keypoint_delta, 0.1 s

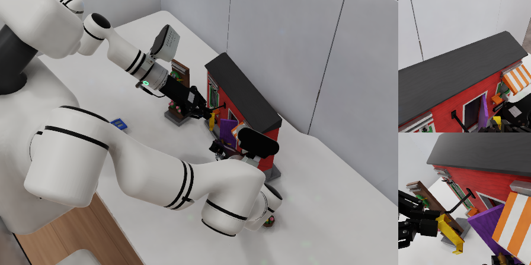R 57 898 791, -19 46 87, 86 50 -7, 12. L 20 803 807, 76 64 -13, -16 -1 -99, 9. Camera 989, 0 73 68, 100 0 0

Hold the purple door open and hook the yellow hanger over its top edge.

R500500500506503499494497500 L511501499502500507499500494
